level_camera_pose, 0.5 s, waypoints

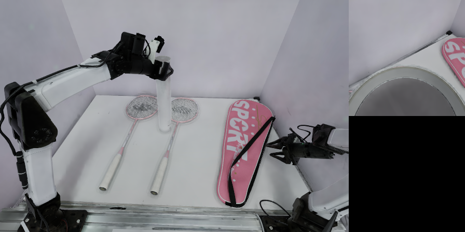R 424 583 448, -55 66 51, -48 -75 45, 45. L -46 306 648, 55 41 73, 80 0 -60, 87. Camera 658, 1 66 75, 100 -1 0
R606646362445566551452425545045 L488576412555541573580500440087

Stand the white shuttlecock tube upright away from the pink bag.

L489572412557535575580500439064
